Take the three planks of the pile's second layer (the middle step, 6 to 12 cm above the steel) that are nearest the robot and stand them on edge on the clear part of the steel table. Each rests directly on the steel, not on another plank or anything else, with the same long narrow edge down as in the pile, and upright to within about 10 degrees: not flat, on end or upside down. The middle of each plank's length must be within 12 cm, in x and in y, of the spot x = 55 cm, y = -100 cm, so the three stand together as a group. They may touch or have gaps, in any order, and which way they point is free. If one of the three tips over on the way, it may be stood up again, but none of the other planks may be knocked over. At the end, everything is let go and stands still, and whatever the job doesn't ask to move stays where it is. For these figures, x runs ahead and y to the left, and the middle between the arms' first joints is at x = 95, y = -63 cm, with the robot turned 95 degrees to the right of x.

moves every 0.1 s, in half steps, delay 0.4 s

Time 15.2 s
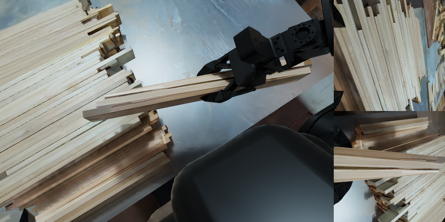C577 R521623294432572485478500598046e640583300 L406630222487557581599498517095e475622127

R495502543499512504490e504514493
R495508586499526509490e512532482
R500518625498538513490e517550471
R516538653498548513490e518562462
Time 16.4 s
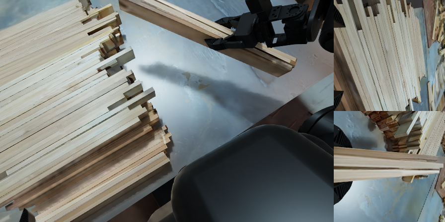C577 R533645348429563531539499592046e644607286 L406630222487557581599498517095e475622127

R528604487493514493490e482540469
R513560487496508495490e489524481
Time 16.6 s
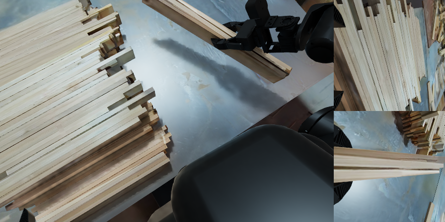C577 R543662357436566541554500584046e643615280 L406630222487557581599498517095e475622127

R502520494e494508494
R494500498
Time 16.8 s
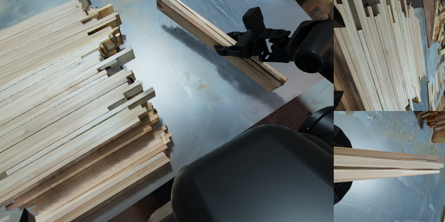C577 R550678359444569545562500578046e641622275 L406630222487557581599498517095e475622127

R496496499
R497498498
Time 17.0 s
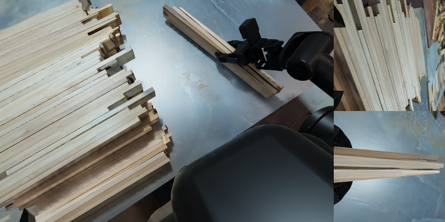C577 R553687358448572546566500575046e640625272 L406630222487557581599498517095e475622127

R497498498
R497498498
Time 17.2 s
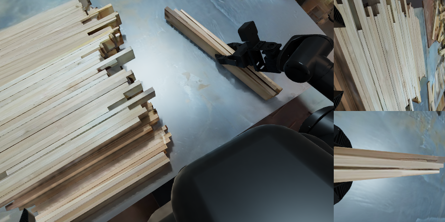C577 R553689358449572546567500574046e640626271 L406630222487557581599498517095e475622127

R497498498
R497498498
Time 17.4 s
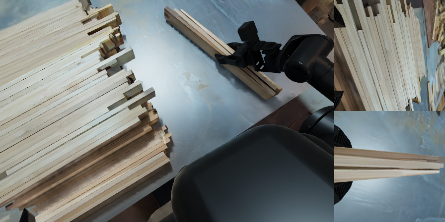C577 R553689358449572546567500574046e640626271 L406630222487557581599498517095e475622127

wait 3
R500504500
R500510500
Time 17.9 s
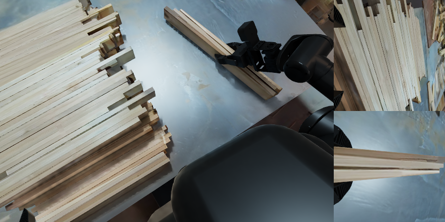C577 R553688357448572546567500575046e640626271 L406630222487557581599498517095e475622127

R500512500
R502508501
R501506503
R501510503
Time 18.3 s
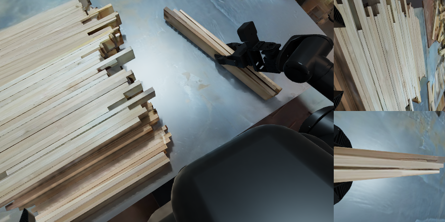C577 R552689357448572546566500575046e640626271 L406630222487557581599498517095e475622127

R500510500
R500504500
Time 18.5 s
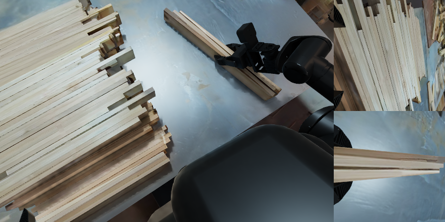C577 R552690357449572546566500575046e639626271 L406630222487557581599498517095e475622127

hold
hold
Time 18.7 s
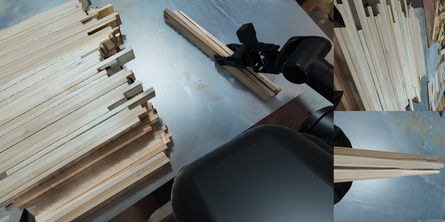C577 R552691357449572546566499575046e639626271 L406630222487557581599498517095e475622127

hold
R501504503
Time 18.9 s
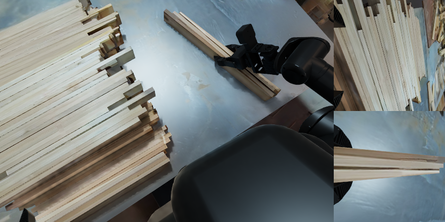C577 R552691357449572546566499575046e639627271 L406630222487557581599498517095e475622127

R501506503
R499504502
R500504500
R503504499
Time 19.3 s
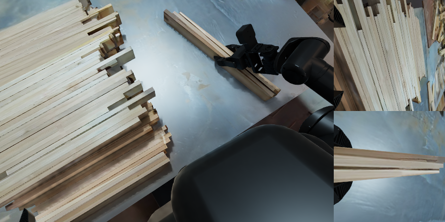C577 R552692357448572546566500575046e639627271 L406630222487557581599498517095e475622127

R503504499
R503504499
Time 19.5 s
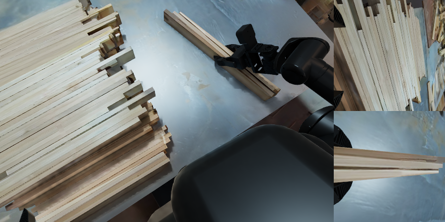C577 R552692357448572546566500575046e639627271 L406630222487557581599498517095e475622127

R503504499
R503504499
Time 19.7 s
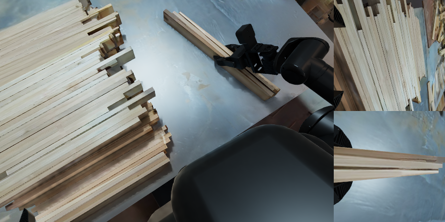C577 R552692358448572546566500575046e639627271 L406630222487557581599498517095e475622127

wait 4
R501502498500500500535
R501502498500500500535
R499502497497500501530
R499500497497500501516
R502482497500500500506
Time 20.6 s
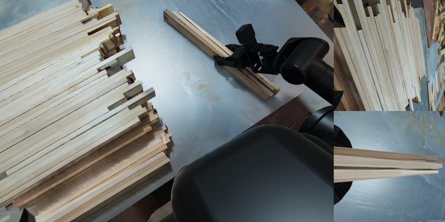C577 R552692358448572547566500575048e639627271 L406630222487557581599498517095e475622127

R504462493
R508444491
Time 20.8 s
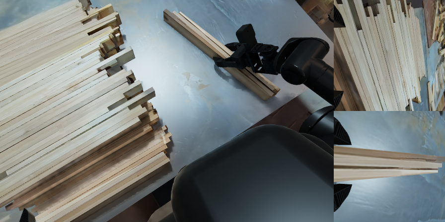C577 R552692358448572547567499575069e639627271 L406630222487557581599498517095e475622127

R511434491
R512418489
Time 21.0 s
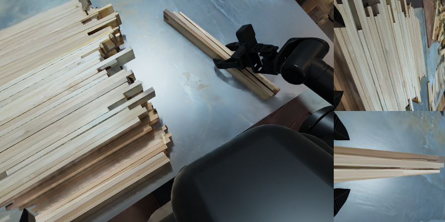C577 R553692358448572546567500575077e639627271 L406630222487557581599498517095e475622127

R513410487
R515406488
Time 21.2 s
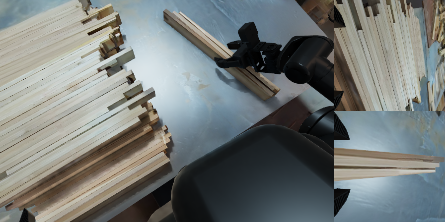C577 R553687357448572546567500574077e640626270 L406630222487557581599498517095e475622127

R517406490
R511442495
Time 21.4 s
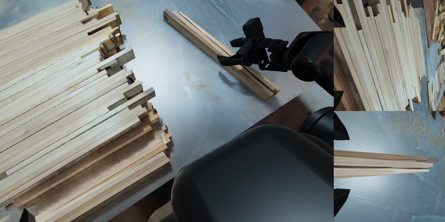C577 R554681356448572546567500575077e641624270 L406630222487557581599498517095e475622127

R502476504
hold
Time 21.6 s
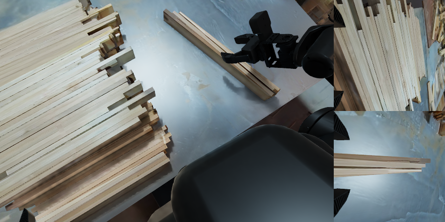C577 R556672354448572546567500575077e642623269 L406630222487557581599498517095e475622127

hold
hold
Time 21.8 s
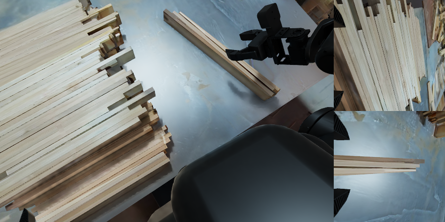C577 R557664353448572546567500575077e643622269 L406630222487557581599498517095e475622127

hold
hold
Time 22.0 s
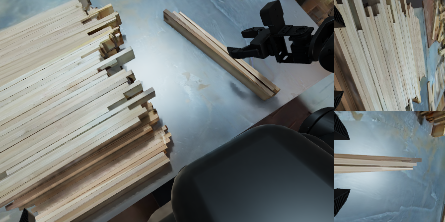C577 R558662353448572547567500574077e643622269 L406630222487557581599498517095e475622127

hold
hold
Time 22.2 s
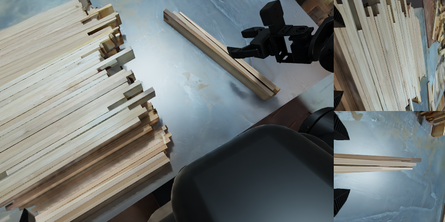C577 R558662353448572547567500574077e643622269 L406630222487557581599498517095e475622127

hold
hold
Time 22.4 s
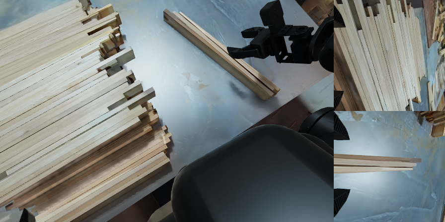C577 R558662353448572547567500575077e643622269 L406630222487557581599498517095e475622127

hold
hold
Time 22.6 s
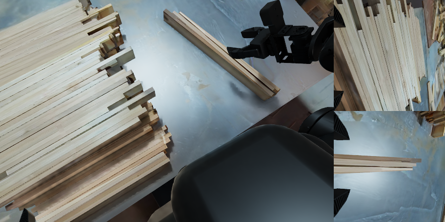C577 R558662353448572546567500575077e643622269 L406630222487557581599498517095e475622127

hold
hold
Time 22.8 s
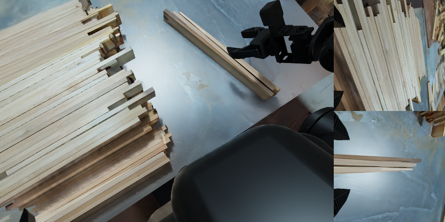C577 R558662353448572546567500575077e643622269 L406630222487557581599498517095e475622127

hold
hold
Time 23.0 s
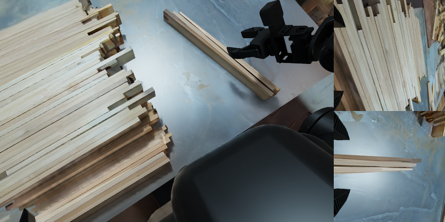C577 R558662353448572546567500575077e643622269 L406630222487557581599498517095e475622127

done
